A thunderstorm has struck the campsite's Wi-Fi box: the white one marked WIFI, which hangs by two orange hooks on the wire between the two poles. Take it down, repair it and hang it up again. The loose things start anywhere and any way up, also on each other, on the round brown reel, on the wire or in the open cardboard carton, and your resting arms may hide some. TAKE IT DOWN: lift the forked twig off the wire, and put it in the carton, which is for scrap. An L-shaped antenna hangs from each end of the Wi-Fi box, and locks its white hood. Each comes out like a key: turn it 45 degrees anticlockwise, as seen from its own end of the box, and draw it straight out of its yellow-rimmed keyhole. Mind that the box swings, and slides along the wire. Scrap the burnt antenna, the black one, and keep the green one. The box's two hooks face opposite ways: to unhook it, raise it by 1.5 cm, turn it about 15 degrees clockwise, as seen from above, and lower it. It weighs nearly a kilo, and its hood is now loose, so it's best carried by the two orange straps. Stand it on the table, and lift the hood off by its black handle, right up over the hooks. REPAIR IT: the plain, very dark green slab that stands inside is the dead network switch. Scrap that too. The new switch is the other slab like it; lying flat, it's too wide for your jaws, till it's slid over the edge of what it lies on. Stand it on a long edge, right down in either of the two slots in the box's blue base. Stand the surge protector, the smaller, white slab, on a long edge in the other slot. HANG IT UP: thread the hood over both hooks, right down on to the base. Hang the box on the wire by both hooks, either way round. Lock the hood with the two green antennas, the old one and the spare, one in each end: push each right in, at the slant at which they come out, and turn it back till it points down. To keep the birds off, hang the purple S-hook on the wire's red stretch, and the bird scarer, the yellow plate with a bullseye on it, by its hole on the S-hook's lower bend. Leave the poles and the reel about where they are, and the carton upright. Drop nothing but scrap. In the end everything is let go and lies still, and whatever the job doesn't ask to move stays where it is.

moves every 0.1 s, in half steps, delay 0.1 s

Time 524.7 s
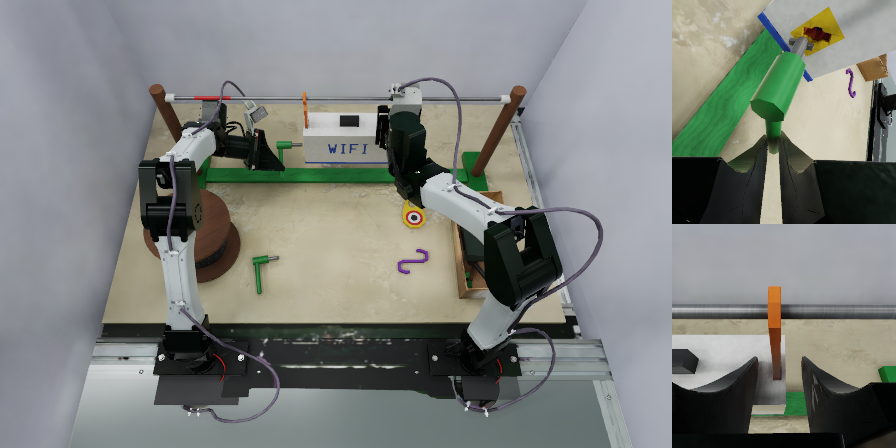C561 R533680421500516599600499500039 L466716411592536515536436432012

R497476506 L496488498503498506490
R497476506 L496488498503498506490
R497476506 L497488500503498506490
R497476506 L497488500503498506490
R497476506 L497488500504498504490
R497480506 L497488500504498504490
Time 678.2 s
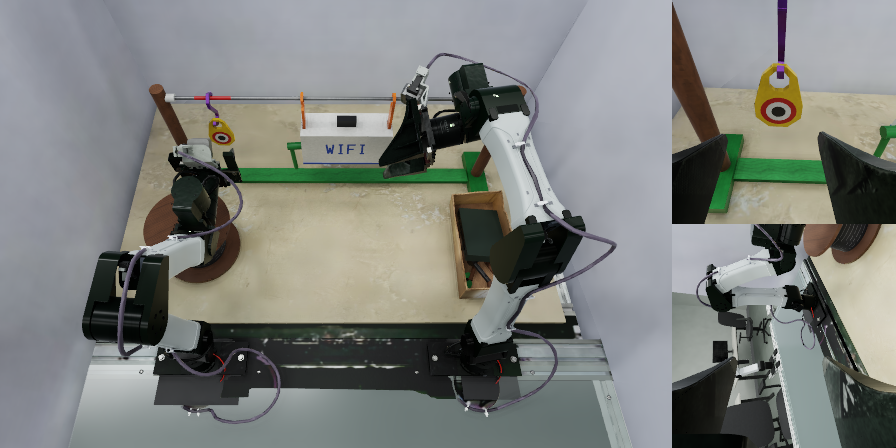C561 R520652365403524490519592533080 L429687403497492600600501503084

hold
hold
hold
hold
hold
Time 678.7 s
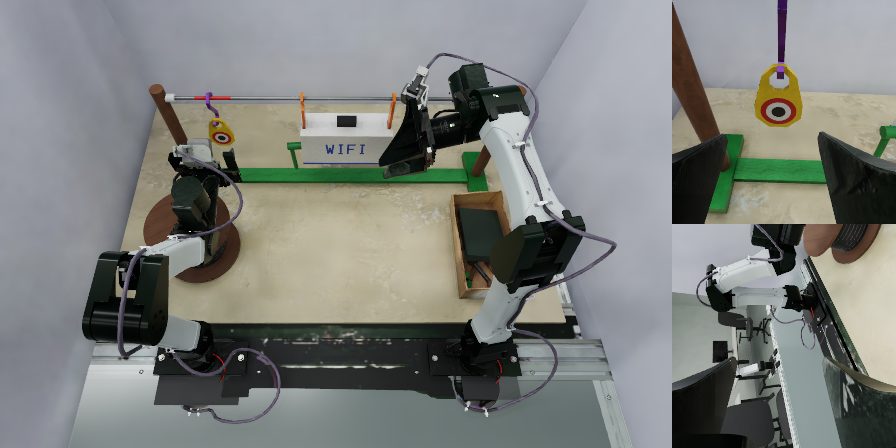C561 R520652365403524490519592533080 L429687403497491600600501503084

hold
hold
hold
hold
hold
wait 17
done
